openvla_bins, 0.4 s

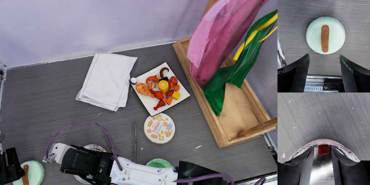R -226 265 685, -69 15 71, 24 -87 42, 35. L -431 278 605, -8 16 98, 96 -24 11, 57. Camera 769, 0 -43 -90

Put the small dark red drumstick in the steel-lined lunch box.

131 101 73 126 131 130 99 128 128 128 128 128 128 168
